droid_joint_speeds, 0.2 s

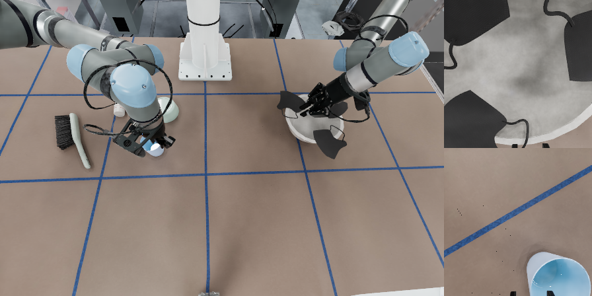R joints 40 -48 88 -101 116 86, 509 -171 113, -7 -11 -99, -51 -85 13, 35. L joints -50 -93 -101 -136 -139 -148, 407 366 141, -8 -41 -91, 98 -18 0, 29. Camera 803 5 703, -41 7 -91, 6 100 5

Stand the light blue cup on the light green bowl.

[-0.04, -0.03, -0.12, 0.16, -0.02, 0.04, 0.60, 0.00, 0.00, 0.00, 0.00, 0.00, 0.00, 0.66]
